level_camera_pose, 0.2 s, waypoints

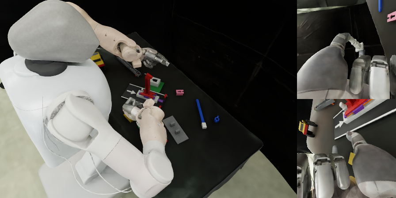R -91 873 652, -2 29 96, 100 5 0, 41, tips -49 -72 200, -45 -121 199, -22 -78 97, -3 -80 91, 16 -85 80. L 86 769 841, 78 26 -57, 29 65 70, 40, tips -46 73 197, -46 124 198, -25 78 97, -3 80 93, 15 86 83. Camera 950, -1 79 61, 100 1 0
R477718413498529596600505500041t500500500i500500500m500500500r500500500l500500500 L521692460578526443529565570040t500500500i500500500m500500500r500500500l500500500

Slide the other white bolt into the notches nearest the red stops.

R477718413498529596600505500043i500501500 L520687457581517444524578558024t500499500
